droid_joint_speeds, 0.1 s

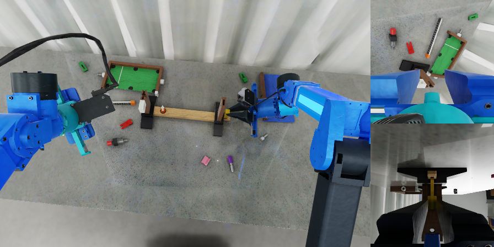R joints -3 150 101 -41 -61 -91, 465 -134 63, 7 87 -50, -100 8 0, 13. L joints 1 84 58 -31 0 69, 370 250 234, 54 0 -84, 78 37 50, 38. Camera 138 -2 750, 38 2 -92, 4 -100 0

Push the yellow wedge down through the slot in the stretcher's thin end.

[0.00, 0.03, 0.03, -0.01, 0.00, -0.03, 1.00, 0.00, 0.00, 0.00, 0.00, 0.00, 0.00, 0.56]
